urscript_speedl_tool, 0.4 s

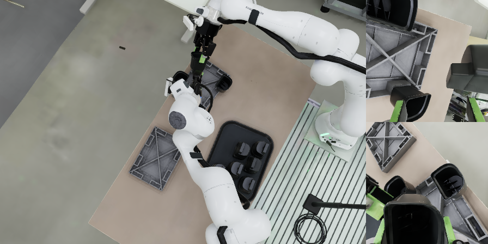R 70 1306 591, -33 67 -66, -37 55 75, 62. L 76 1342 497, 27 67 69, 7 -73 68, 71. Camera 1528, 0 97 23, 100 0 0

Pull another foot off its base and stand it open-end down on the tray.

speedl(in_tool([-0.028, -0.069, 0.009, 0.54, 0.69, 0.76]), a=5) # right
rq_move(191) # right
speedl(in_tool([0.007, 0.020, -0.092, -0.45, -0.41, 0.31]), a=5) # left
rq_move(52) # left
